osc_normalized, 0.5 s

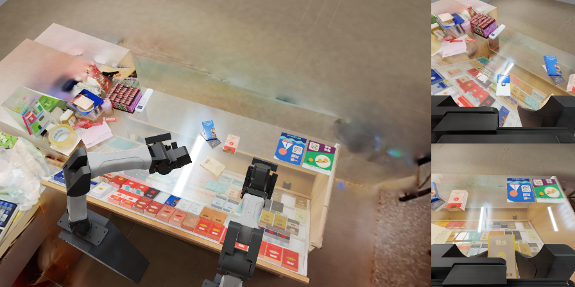R 421 -254 52, 68 5 -73, 8 -100 1, 61. L 334 115 104, 52 46 -72, 65 -76 -2, 73. Camera -100 -317 1223, 47 22 -86, 42 -91 0

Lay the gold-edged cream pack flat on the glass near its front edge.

[-0.071, -0.017, -0.152, -0.013, 0.088, 0.045, -0.50, 0.000, 0.000, 0.000, 0.000, 0.000, 0.000, -0.95]
